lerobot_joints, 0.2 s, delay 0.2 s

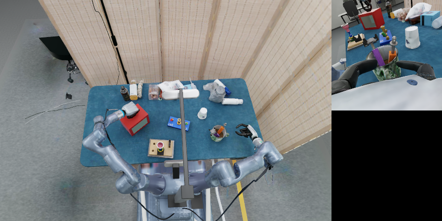R joints 22 -61 -16 -64 -90 64 100, 345 -455 150, 34 91 -23, 88 -40 -27, 33, tips -2 93 120, -15 122 146, -20 78 91, -37 79 82, -54 81 72. L joints -61 -60 12 -61 114 49 -32, 492 280 161, -4 -3 -100, 63 -77 0, 44, tips 1 91 128, 19 126 151, 19 79 82, 36 83 73, 54 83 67. Camera -119 46 1397, 46 -1 -89, -4 -100 -2
{"right_j1.pos": 22.2, "right_j2.pos": -61.0, "right_j3.pos": -16.0, "right_j4.pos": -64.1, "right_j5.pos": -89.8, "right_j6.pos": 63.7, "right_j7.pos": 100.0, "right_grip.pos": 31, "right_thumb_x.pos": -1.7, "right_thumb_y.pos": 93.4, "right_thumb_z.pos": 119.9, "right_index_x.pos": -14.8, "right_index_y.pos": 121.7, "right_index_z.pos": 146.2, "right_middle_x.pos": -19.7, "right_middle_y.pos": 77.8, "right_middle_z.pos": 90.9, "right_ring_x.pos": -37.4, "right_ring_y.pos": 79.4, "right_ring_z.pos": 82.4, "right_little_x.pos": -54.5, "right_little_y.pos": 81.2, "right_little_z.pos": 72.2, "left_j1.pos": -61.3, "left_j2.pos": -60.2, "left_j3.pos": 11.7, "left_j4.pos": -61.4, "left_j5.pos": 113.7, "left_j6.pos": 49.4, "left_j7.pos": -31.6, "left_grip.pos": 42, "left_thumb_x.pos": 1.4, "left_thumb_y.pos": 90.9, "left_thumb_z.pos": 128.4, "left_index_x.pos": 18.7, "left_index_y.pos": 126.1, "left_index_z.pos": 151.2, "left_middle_x.pos": 18.8, "left_middle_y.pos": 79.0, "left_middle_z.pos": 82.3, "left_ring_x.pos": 35.8, "left_ring_y.pos": 83.1, "left_ring_z.pos": 73.3, "left_little_x.pos": 54.3, "left_little_y.pos": 83.4, "left_little_z.pos": 67.0}

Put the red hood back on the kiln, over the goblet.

{"right_j1.pos": 22.3, "right_j2.pos": -58.5, "right_j3.pos": -16.6, "right_j4.pos": -65.2, "right_j5.pos": -90.8, "right_j6.pos": 64.3, "right_j7.pos": 101.3, "right_grip.pos": 39, "right_thumb_x.pos": -1.6, "right_thumb_y.pos": 93.7, "right_thumb_z.pos": 119.2, "right_index_x.pos": -14.8, "right_index_y.pos": 121.6, "right_index_z.pos": 146.2, "right_middle_x.pos": -19.5, "right_middle_y.pos": 77.9, "right_middle_z.pos": 90.4, "right_ring_x.pos": -37.4, "right_ring_y.pos": 79.4, "right_ring_z.pos": 82.4, "right_little_x.pos": -54.5, "right_little_y.pos": 81.2, "right_little_z.pos": 72.2, "left_j1.pos": -61.3, "left_j2.pos": -60.2, "left_j3.pos": 11.7, "left_j4.pos": -61.4, "left_j5.pos": 113.7, "left_j6.pos": 49.5, "left_j7.pos": -31.6, "left_grip.pos": 0, "left_thumb_x.pos": 1.4, "left_thumb_y.pos": 90.9, "left_thumb_z.pos": 128.4, "left_index_x.pos": 18.8, "left_index_y.pos": 125.9, "left_index_z.pos": 151.2, "left_middle_x.pos": 18.8, "left_middle_y.pos": 79.0, "left_middle_z.pos": 82.3, "left_ring_x.pos": 35.8, "left_ring_y.pos": 83.1, "left_ring_z.pos": 73.3, "left_little_x.pos": 54.3, "left_little_y.pos": 83.3, "left_little_z.pos": 67.1}
